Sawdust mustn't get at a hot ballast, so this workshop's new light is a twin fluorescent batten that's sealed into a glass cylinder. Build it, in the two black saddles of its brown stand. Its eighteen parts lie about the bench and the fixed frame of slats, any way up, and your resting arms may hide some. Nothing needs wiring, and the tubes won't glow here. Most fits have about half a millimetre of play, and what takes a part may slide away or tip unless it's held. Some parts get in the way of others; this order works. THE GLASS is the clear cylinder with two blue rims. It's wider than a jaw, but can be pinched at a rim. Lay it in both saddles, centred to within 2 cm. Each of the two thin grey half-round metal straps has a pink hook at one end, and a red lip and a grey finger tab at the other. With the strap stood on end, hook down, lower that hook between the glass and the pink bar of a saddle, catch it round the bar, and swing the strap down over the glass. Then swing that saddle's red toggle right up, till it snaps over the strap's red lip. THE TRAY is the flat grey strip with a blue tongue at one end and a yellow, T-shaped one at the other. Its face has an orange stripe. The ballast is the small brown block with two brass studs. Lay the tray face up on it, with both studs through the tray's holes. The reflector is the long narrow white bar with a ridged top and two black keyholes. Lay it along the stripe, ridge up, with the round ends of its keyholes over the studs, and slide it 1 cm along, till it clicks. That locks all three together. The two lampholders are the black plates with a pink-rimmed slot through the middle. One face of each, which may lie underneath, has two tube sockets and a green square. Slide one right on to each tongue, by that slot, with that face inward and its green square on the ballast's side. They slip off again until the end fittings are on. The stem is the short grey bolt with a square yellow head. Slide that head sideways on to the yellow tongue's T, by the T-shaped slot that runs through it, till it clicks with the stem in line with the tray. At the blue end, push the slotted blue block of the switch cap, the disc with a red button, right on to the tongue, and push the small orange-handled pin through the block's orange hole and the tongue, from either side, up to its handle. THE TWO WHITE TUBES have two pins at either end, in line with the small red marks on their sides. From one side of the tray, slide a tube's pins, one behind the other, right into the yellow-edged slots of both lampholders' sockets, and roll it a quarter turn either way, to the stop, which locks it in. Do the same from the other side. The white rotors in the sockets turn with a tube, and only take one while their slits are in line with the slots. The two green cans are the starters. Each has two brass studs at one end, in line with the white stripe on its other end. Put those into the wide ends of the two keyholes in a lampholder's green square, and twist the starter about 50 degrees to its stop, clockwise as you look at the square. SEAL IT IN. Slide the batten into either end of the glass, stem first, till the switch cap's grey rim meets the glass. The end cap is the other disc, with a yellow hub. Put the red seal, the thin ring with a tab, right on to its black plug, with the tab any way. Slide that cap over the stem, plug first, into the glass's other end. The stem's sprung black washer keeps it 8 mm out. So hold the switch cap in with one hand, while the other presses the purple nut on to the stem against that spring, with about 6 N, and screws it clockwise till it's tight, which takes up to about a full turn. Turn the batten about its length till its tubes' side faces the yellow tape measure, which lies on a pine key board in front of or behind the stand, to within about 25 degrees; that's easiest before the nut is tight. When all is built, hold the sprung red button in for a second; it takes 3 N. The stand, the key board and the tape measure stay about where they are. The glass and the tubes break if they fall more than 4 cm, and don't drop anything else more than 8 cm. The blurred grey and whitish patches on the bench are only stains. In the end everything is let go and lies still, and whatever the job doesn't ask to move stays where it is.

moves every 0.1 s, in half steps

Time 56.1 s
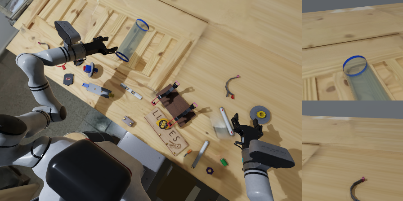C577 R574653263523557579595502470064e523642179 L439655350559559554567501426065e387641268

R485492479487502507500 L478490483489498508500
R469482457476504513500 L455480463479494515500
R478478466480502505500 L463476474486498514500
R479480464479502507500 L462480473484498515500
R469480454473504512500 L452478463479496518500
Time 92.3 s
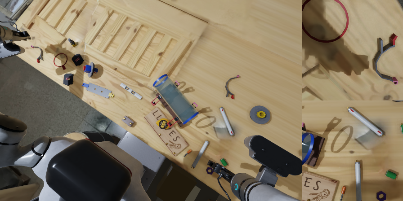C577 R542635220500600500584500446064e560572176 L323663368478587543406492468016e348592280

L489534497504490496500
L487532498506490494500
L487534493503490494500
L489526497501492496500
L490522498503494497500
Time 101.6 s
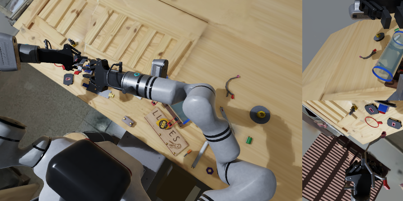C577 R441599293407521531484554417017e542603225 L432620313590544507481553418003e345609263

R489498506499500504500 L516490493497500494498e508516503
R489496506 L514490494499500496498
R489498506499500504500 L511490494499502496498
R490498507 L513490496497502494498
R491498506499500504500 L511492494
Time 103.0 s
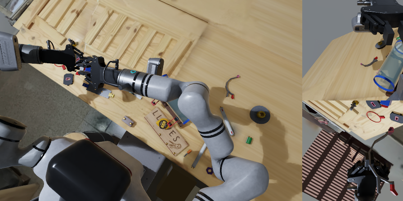C577 R438598295407518531482552417017e539605227 L435618312591541505482552416003e346611264

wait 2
R496520513
R491536525500498503500
R491530517
R483518508
R477514511500498503500
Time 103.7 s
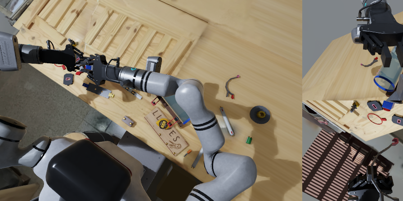C577 R436604299406516531482552417017e535608229 L435618312591540505482552416003e346611264

R483512508
R483506503
R480504503
R482504504
R489502503
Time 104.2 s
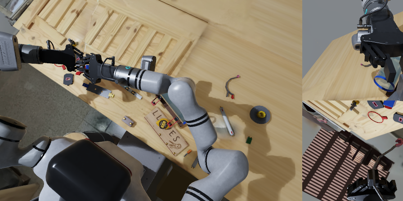C577 R432606301406515530481552416017e532609231 L435618312591540505482552416003e346611264

R490502501
R489504503
R486504503
R484502504
R487502501
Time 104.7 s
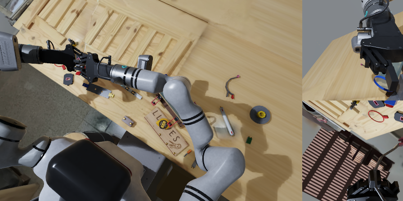C577 R429606302406515530481552416017e530609232 L435618312591540505482552416003e346611264

R494502500500498500482
R499502499500498500482
R499498499500500500493
hold
hold
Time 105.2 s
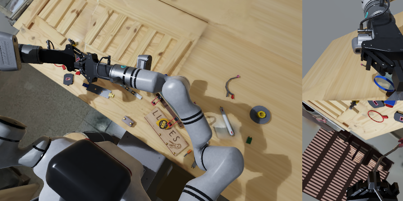C577 R429607302406515530482552416003e530609233 L435618312591540505482552416003e346611264

hold
hold
hold
hold
hold
L500502500500500500514
L500502500500500500510
L500500500500500500507
L499500501
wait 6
L483492500
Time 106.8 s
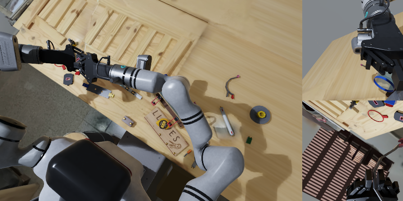C577 R429606302406515530482552416004e530609232 L435618312591540505482552416013e346611264

L467486498
L462484498
L460484497
R525484503494508500497 L476490498
R551468503489518503497 L493498499
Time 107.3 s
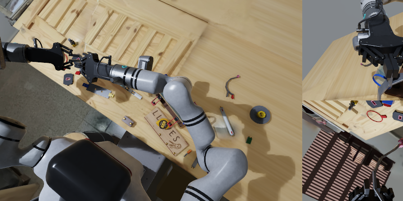C577 R431604302407515533478548415004e533608231 L427614311591540505482552416013e344608262

R564466508490522501497
R569484508490520501497
R573492509491518503497
R576498509491518503497
R548496503496512501497
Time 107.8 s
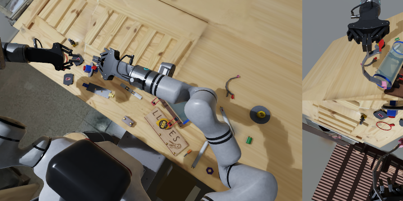C577 R448600303413517546463540416004e544605222 L427614311591540505482552416013e344608262

R548502503494510503497
R562508503493512504497
R576510506493514504497
R547506502494508503497
R547508502494510503497
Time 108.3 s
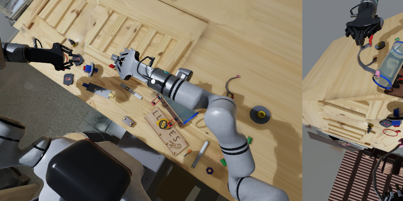C577 R462601304417517553454534418004e549606215 L427614311591540505482552416013e344608262

R561512502493512504497
R573516506493514504497e512518463
R547510505494508503497e504514479
R545514503494508503497
R558516502494512506497
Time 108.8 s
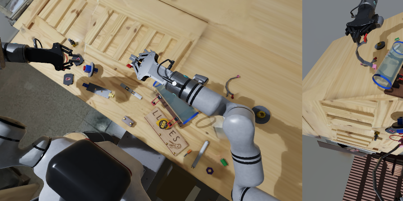C577 R476604305422517560446528421004e551608208 L427614311591540505482552416013e344608262

R575520505493516504497
R547514502494508503497
R544514502496508504497
R557520500494512506497
R572526505494516506497
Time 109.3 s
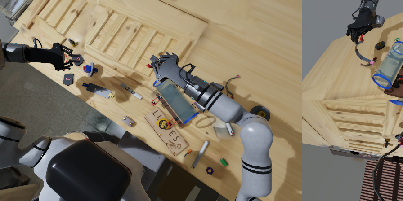C577 R491609306428517567437522426004e553610201 L427614311591540505482552416013e344608262

R545516503496510504497
R542520500494508506497
R554528500494512506497
R566538505493516507497
R540524503496510504497
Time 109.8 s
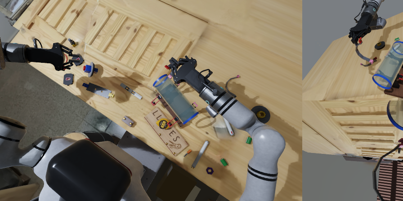C577 R505615307434518573428515432004e553613195 L427614311591540505482552416013e344608262

R530528502496510507497
R531534500496512507497
R534538500493512507497
R527532502494510506497
R521526502497508506497e489520491
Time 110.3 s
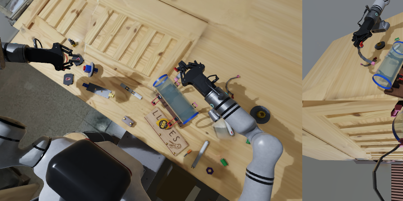C577 R512623307440517578422509438004e552617192 L427614311591540505482552416013e344608262

R511524500
R503520500
R500516500
R500514500
R501514499499502501497
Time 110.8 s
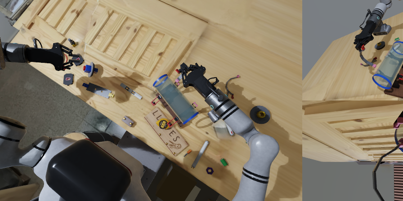C577 R514627308441517579421508440004e550620191 L427614311591540505482552416013e344608262

R500516497
R499516499
R497510500
R499504499
hold
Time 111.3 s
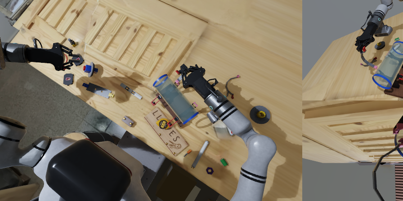C577 R514629307442517580420507440004e549621191 L427614311591540505482552416013e344608262

hold
R497508500
R497512500500498500497
R496516499500496500497
R494512500
R496504501
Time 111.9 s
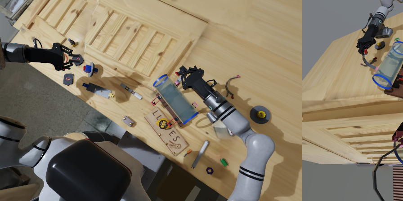C577 R513632307441517579421508439004e548622192 L427614311591540505482552416013e344608262

hold
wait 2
R500502500
R503504497
R504504499
R504506499
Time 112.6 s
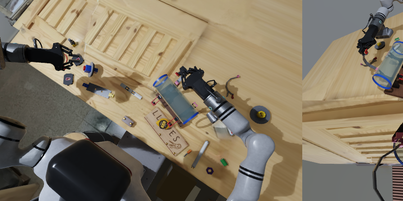C577 R513633307440517578422508438004e548622192 L427614311591540505482552416013e344608262

R503508500
R503510500
R503508500
R504506501
R507506501
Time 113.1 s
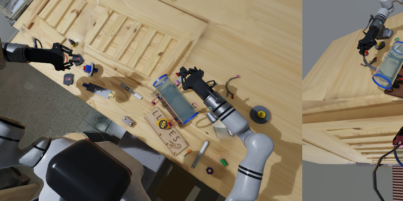C577 R514634307440517578421508439004e548623192 L427614311591540505482552416013e344608262

R507504501
R506502503
R507500504
R506500503
hold
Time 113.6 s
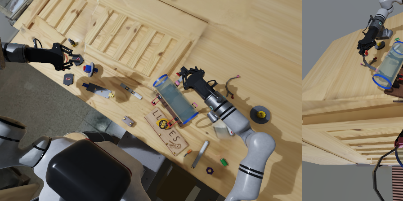C577 R514634308440517578422507438003e548623193 L427614311591540505482552416013e344608262

hold
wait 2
R493500496507502493497
R485500490514502483497
R475500483520500478497
R472500480521500473497
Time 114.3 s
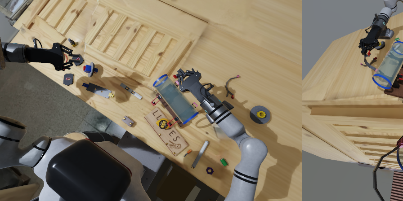C577 R512634306442516580423522440003e546625189 L427614311591540505482552416013e344608262

R470504479520502472497
R470506479521500470497
R472510477523500472497
R473510479523502472497
R472514480521502473497
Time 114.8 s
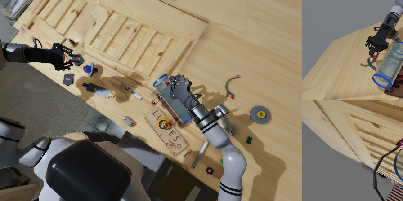C577 R503636299447514583436557449003e539632179 L427614311591540505482552416013e344608262

R472516480521502470497
R473518481521502470497
R476520481521500473497
R478522483521500473497
R478524483521502473497
